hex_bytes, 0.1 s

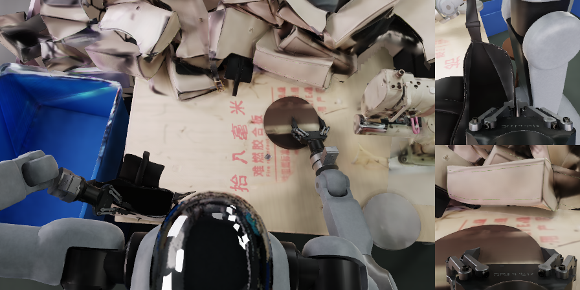R 339 1230 519, -12 34 93, 99 9 10, 92. L -226 1088 152, 73 64 -25, -32 0 -95, 8. Camera 1238, 2 95 32, 100 -2 0

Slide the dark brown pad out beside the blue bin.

7F17488118008008001AE800800800800800800FFF
